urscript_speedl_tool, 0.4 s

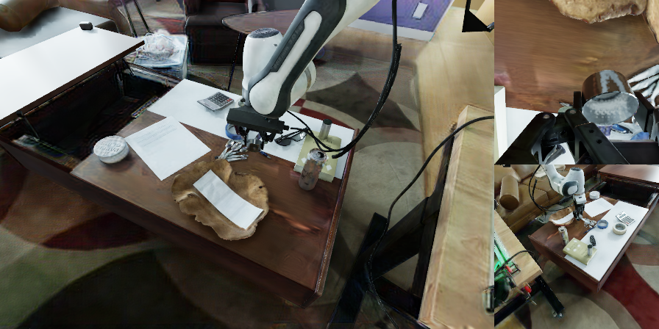R 47 558 559, 1 100 -2, -96 2 29, 53. Camera 673, 3 76 64, 100 -4 0

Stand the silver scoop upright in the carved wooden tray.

speedl(in_tool([0.118, 0.019, 0.000, 0.00, 0.00, 0.00]), a=5)
rq_move(217)
